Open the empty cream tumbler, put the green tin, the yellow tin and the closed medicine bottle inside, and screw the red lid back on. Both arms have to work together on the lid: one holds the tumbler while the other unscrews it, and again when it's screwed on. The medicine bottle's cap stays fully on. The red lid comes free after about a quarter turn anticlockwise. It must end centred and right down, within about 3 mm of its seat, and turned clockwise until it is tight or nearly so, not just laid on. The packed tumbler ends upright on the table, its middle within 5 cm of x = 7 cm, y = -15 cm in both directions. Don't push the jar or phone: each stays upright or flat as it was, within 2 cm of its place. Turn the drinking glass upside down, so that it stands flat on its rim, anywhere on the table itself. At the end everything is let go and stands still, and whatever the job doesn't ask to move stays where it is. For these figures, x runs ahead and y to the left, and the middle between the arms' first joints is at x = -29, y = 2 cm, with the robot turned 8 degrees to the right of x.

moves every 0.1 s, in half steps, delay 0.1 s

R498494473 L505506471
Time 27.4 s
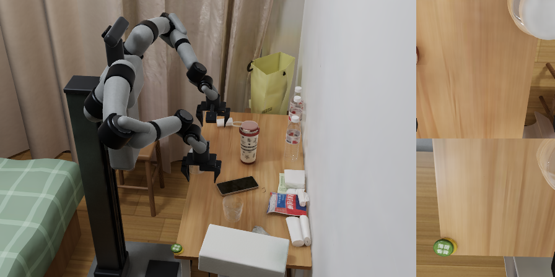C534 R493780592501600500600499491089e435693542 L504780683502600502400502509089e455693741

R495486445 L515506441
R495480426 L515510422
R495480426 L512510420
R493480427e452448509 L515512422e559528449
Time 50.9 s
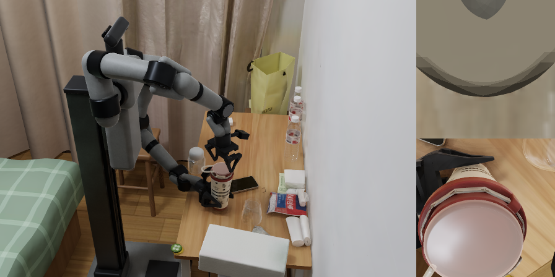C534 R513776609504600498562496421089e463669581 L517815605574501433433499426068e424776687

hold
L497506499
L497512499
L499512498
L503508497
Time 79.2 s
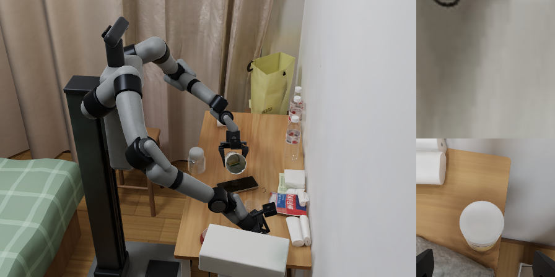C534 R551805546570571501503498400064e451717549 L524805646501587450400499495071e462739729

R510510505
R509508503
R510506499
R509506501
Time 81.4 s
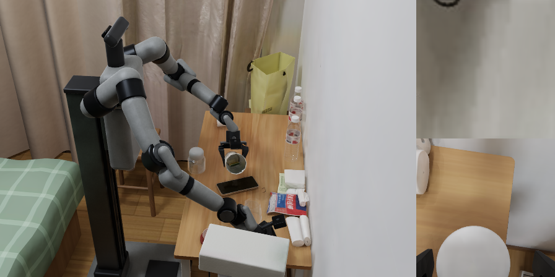C534 R560818546571571501503499400057e460728560 L524805646501587450400499495071e462739729

R502500506500500500460
R501498502500500500463
R501500502500500500464
R501500502500500500464
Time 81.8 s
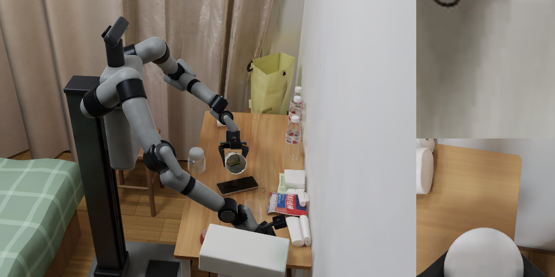C534 R560819547571571502503499400038e461728561 L524805646501587450400499495071e462739729

R505456503501494497490
R509414503505486496490
R513398506507476489490
R509410508510472484490
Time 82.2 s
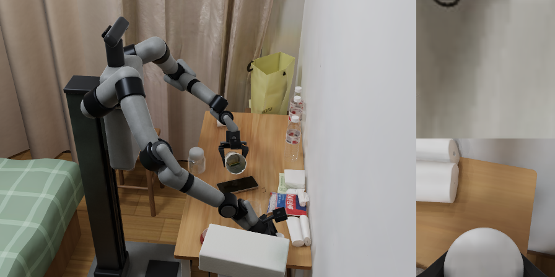C534 R560813551570570508509502400038e459725558 L524805646501587450400499495071e462739729

R488440533513468487490
R474454544511466490490
R474452550513466487490
R477448545513466487490
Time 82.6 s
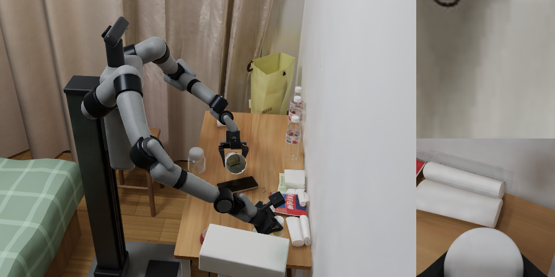C534 R559797559573560533534510407038e453716550 L524805646501587450400499495071e462739729

R471456547513466487490
R466462551513466487490
R463466554513466487490
R460470553511466488490
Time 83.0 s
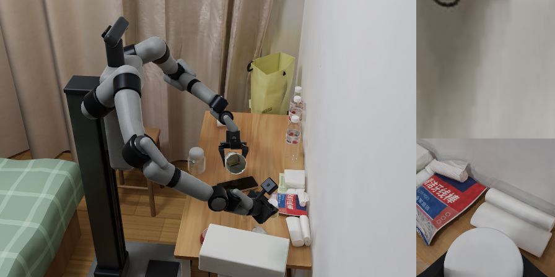C534 R554787569567549556557514419037e448713547 L524805646501587450400499495071e462739729

R459474555511466490490
R460472557513466489490
R460474557513466487490
R458478558513466487490
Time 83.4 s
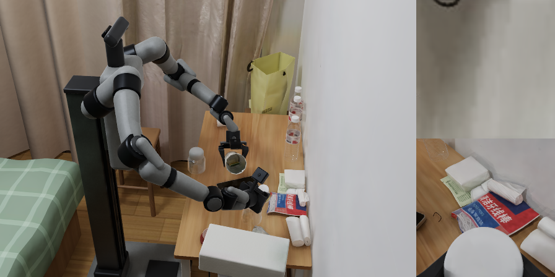C534 R548781580557539572574515434037e446712545 L524805646501587450400499495071e462739729

R456478558513464489490
R456478558513464489490
R460476559513466487490e496524499
R461478561514466485490e498528501
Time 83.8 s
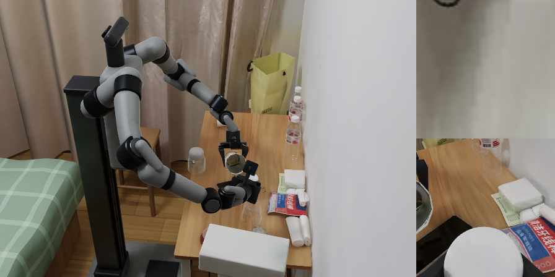C534 R538776592537526589590513458037e445714545 L524805646501587450400499495071e462739729

R456486565515466487490
R453494563513466489490
R460500565513466489490
R468504565515466487490
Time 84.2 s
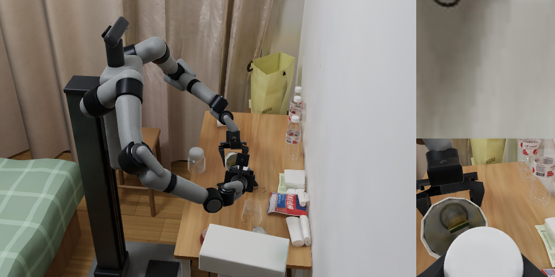C534 R529773605516514598598507483037e446720547 L524805646501587450400499495071e462739729

R483522564513472489490
R492536561510476493490
R498524540505486496490
R499518536
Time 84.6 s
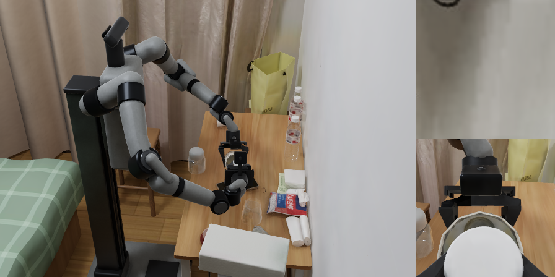C534 R526777617498506600600501502037e451729553 L524805646501587450400499495071e462739729

R500520532
R501520535
R498516526
R499516517
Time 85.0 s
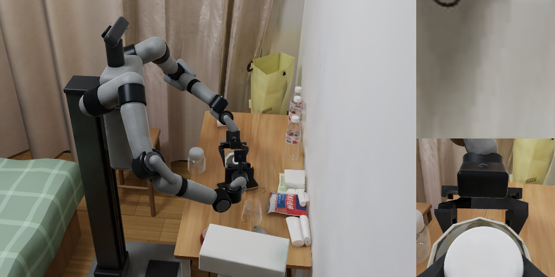C534 R525780623496506600600500504037e453733556 L524805646501587450400499495071e462739729

R500514515
R499514517
R499512517
R500512513
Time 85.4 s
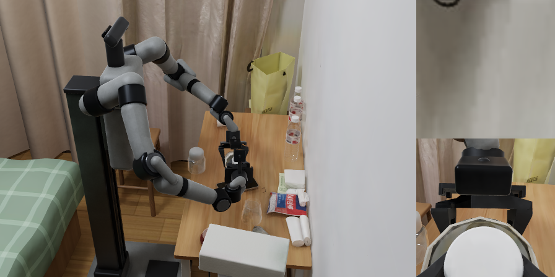C534 R525781626496506600600500504037e454734557 L524805646501587450400499495071e462739729

R499510511
R499510509
R501510508
R501512508
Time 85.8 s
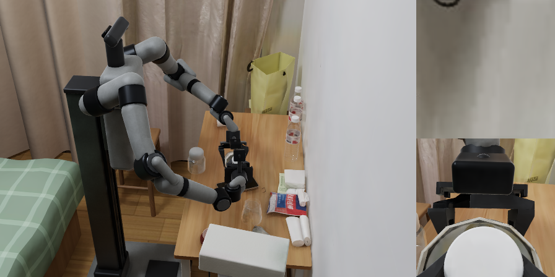C534 R525783628496506600600500504037e454735558 L524805646501587450400499495071e462739729

R500508506
R499504504
R501504502
hold
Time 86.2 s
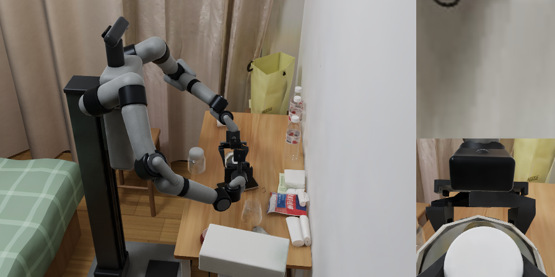C534 R525784629496506600600500504037e454736559 L524805646501587450400499495071e462739729

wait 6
R500500500500500500514
R500500500500500500509
R500500500500500500508
hold
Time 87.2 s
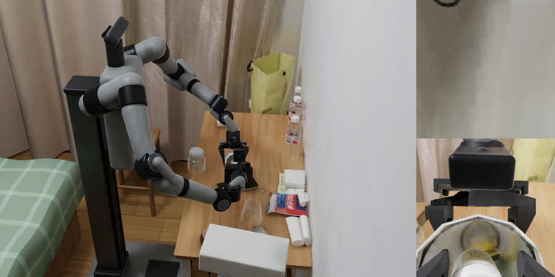C534 R525784629497506600600500503045e454736559 L524805646501587450400499495071e462739729

hold
hold
R500486473
R500470448
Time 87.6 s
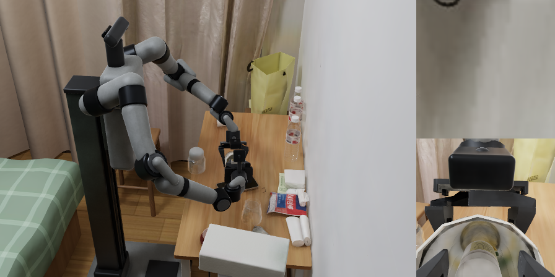C534 R525784629497506600600500503045e454735559 L524805646501587450400499495071e462739729

R500464435
R496472440484496495500
R487484447470492491500
R482496449463492489500 L501488485490492495490
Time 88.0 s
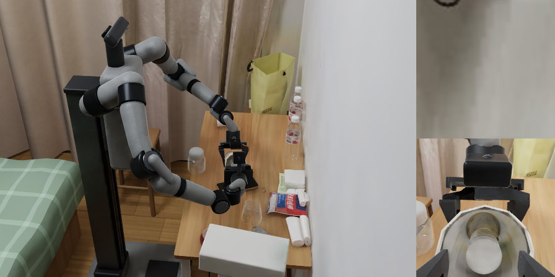C534 R524780619495512599600499505045e452730554 L524805646501587450400499495071e461740729

R482502449461494489500 L501478470477482488490
R478512452462492491500 L499478463472478486490
R482514451462492491500 L492488461473478488490
R482518449463494491500 L493492458474478490490
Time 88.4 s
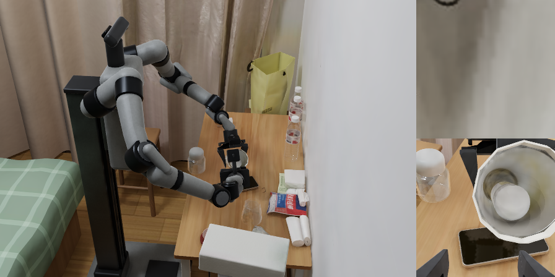C534 R520782609491539592599494512045e449718548 L525801641515578440402506484071e456745729

R480520450463492491500 L496492455471478488490
R480522450462492491500 L496488449469478487490
R482520451463492491500 L494490449470478486490
R482518451463492491500 L494494449470478486490
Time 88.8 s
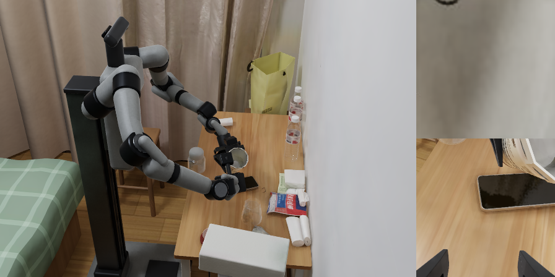C534 R515788599489562578598493519045e447710546 L524800633532564430406510467071e447754726

R482522449461494489500 L497494451470476486490
R480520452463494489500 L495498453470476486490e461542462
R482518451463494491500 L494504456471476488490e461538458
R482520449463492491500 L491508452471478488490
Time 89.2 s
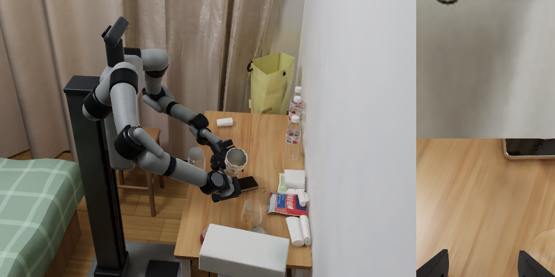C534 R511794591490579560596492526045e444704545 L524799625548548426413512452071e439762720

R482520451463492491500 L491508452470478486490
R483522453463494491500 L487512454471478488490
R485522454463494489500 L488512457471476488490
R487524458463492489540 L489516459470476486490
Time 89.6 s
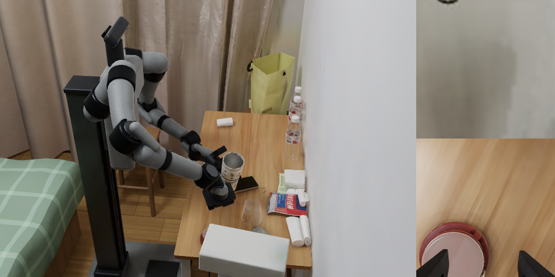C534 R506800579493594533594495533045e441698544 L523802616565526428424509435071e430770708

R488528462463492491540 L488518462470478486490
R490532468463492491532e495506497 L483524468471478488490
R492534475465492490512e499512498 L486524475471478488490
R491522490482496495500 L493514485481484493490e467512431
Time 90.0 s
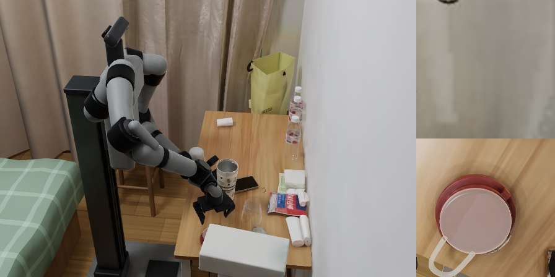C534 R503807570499600505592499540087e440697544 L520807609576506436435502424071e424775695

R492524496 L503512495493492498490e478506457
R501524504 L503504495
R501526502 L501510496
R501522497 L501512497
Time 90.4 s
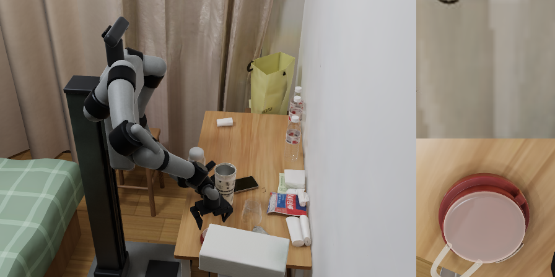C534 R501812570500600501591500541089e441700544 L519810608580502440440499420071e421776687

R505514496 L504506499
R506506498 L505500496
R508498498 L505500496
R508496498 L503502497
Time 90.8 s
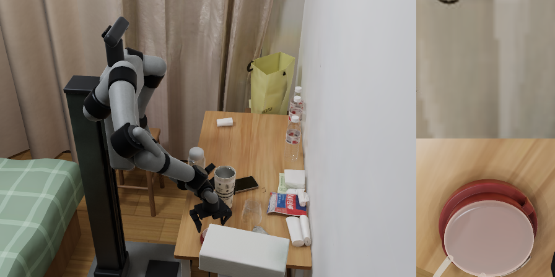C534 R501815570499600501591500541089e442702545 L519813608580502440440499420071e422776686

R508496498 L503502497
R508496498 L503502497
R508496498e500500500 L503500497e513498502
R504498499 L501504497
